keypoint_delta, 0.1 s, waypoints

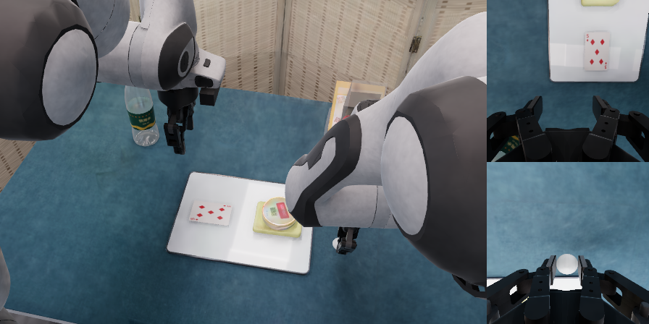R 190 775 505, -1 100 1, -20 1 -98, 27. L -120 685 692, 0 100 1, -16 1 -99, 62. Camera 851, 0 74 67, 100 0 0

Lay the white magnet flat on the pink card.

R459480521497500472507500524 L479475526502499493502501503
